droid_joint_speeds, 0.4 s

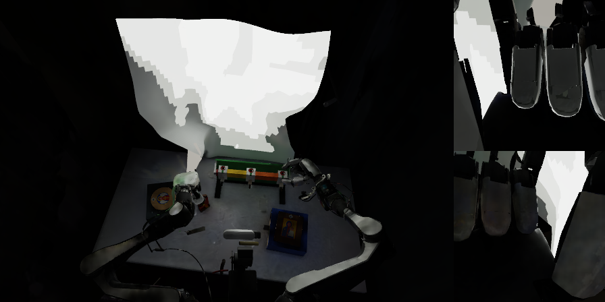R joints -47 -49 76 6 43 4, 505 -230 213, 13 99 0, -99 13 -5, 43, tips 43 106 70, 46 38 77, 26 76 7, 41 75 -8, 54 72 -21. L joints -14 -42 27 60 70 -16, 389 133 272, 20 -73 -65, 96 27 -1, 27, tips 47 -96 66, 45 -44 70, 25 -71 7, 30 -78 -18, 50 -69 -22. Camera -93 22 1288, 56 0 -83, -2 -100 -2

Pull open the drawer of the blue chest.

[0.18, 0.11, -0.06, -0.12, -0.16, 0.05, 0.48, 0.000, 0.000, 0.000, 0.000, 0.000, 0.000, 0.000, 0.000, 0.000, 0.000, 0.000, 0.000, 0.000, 0.000, 0.000, 0.51, -0.14, -0.05, 0.35, -0.23, -0.54, 0.65, 0.000, 0.000, 0.000, 0.000, 0.000, 0.000, 0.000, 0.000, 0.000, 0.000, 0.000, 0.000, 0.000, 0.000, 0.000]
